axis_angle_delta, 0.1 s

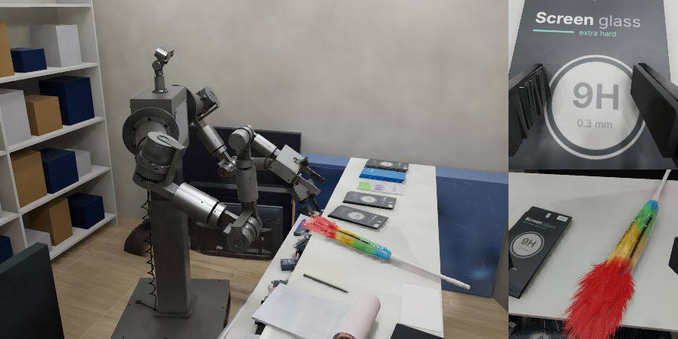R 647 -536 492, 82 -17 -54, -21 -98 0, 96. L 728 262 19, 51 -40 -76, -62 -78 0, 50. Base. Camera 494 -1936 1054, -4 94 -34, 100 4 0

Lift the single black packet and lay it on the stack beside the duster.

right position: 0.0 0.0 0.0
left position: -1.0 0.3 0.0; rotation: 0.02 -0.01 1.00 2.3; gripper: 5.0
base: 0.0 0.0 0.0
